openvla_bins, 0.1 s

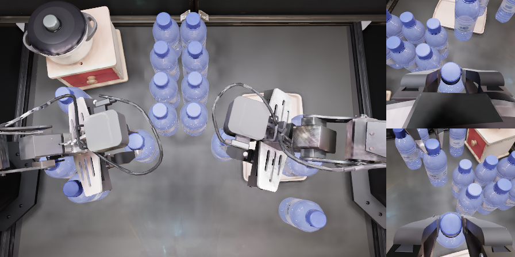R 59 17 493, -66 -1 75, 21 -96 17, 28. L -106 24 509, 64 -3 77, 25 95 -17, 28. Camera 688, -1 -18 -98

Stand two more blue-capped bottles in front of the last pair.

120 128 130 129 128 128 0 132 128 132 127 127 128 0
